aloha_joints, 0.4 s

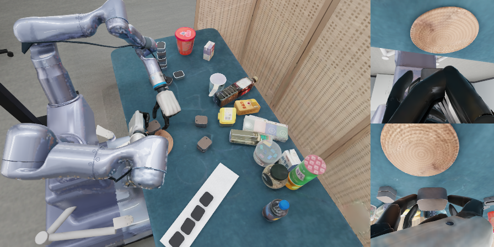R joints 69 -81 -16 -104 -97 57 -70, 264 -4 110, 56 17 -81, -30 96 0, 46, tips 8 92 122, -3 131 144, -13 80 91, -31 83 85, -46 81 73. L joints -98 -92 53 -72 79 81 -57, 307 13 110, -66 -20 -73, 29 -96 0, 62, tips 14 88 125, 30 139 139, 33 73 86, 42 80 64, 58 79 56. Camera 252 -503 907, 17 50 -85, 95 -32 0
[-1.715, -1.611, 0.924, -1.257, 1.373, 1.419, -0.997, 0.59, 0.014, 0.088, 0.125, 0.030, 0.139, 0.139, 0.033, 0.073, 0.086, 0.042, 0.080, 0.064, 0.058, 0.079, 0.056, 1.202, -1.406, -0.274, -1.820, -1.692, 0.992, -1.222, 0.44, 0.008, 0.092, 0.122, -0.003, 0.131, 0.144, -0.013, 0.080, 0.091, -0.031, 0.083, 0.085, -0.046, 0.081, 0.073]

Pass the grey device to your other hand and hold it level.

[-1.737, -1.605, 0.915, -1.322, 1.358, 1.416, -0.946, 0.66, 0.014, 0.088, 0.125, 0.030, 0.139, 0.139, 0.033, 0.073, 0.086, 0.042, 0.080, 0.064, 0.058, 0.079, 0.056, 1.228, -1.414, -0.257, -1.796, -1.681, 0.981, -1.189, 0.24, 0.008, 0.092, 0.122, -0.002, 0.131, 0.144, -0.013, 0.080, 0.091, -0.031, 0.083, 0.085, -0.046, 0.081, 0.073]
